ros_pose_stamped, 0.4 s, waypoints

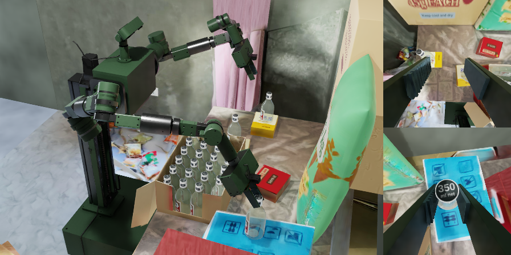R 716 -500 318, 56 -7 -82, -13 -99 0, 27. L 517 254 367, 47 2 -88, 3 -100 0, 52. Camera 872 -1534 1303, -28 77 -56, 94 34 0
right_pose: {position: {x: 0.7160, y: -0.5004, z: 0.3183}, orientation: {x: 0.953, y: -0.062, z: 0.297, w: 0.020}}
right_gripper: {position: 0.0274}
left_pose: {position: {x: 0.5166, y: 0.2542, z: 0.3668}, orientation: {x: -0.970, y: -0.016, z: -0.244, w: 0.006}}
left_gripper: {position: 0.0520}

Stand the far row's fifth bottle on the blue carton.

right_pose: {position: {x: 0.7164, y: -0.5008, z: 0.3185}, orientation: {x: 0.952, y: -0.067, z: 0.298, w: 0.019}}
right_gripper: {position: 0.0517}
left_pose: {position: {x: 0.5151, y: 0.2524, z: 0.3649}, orientation: {x: -0.969, y: -0.013, z: -0.246, w: 0.007}}
left_gripper: {position: 0.0521}
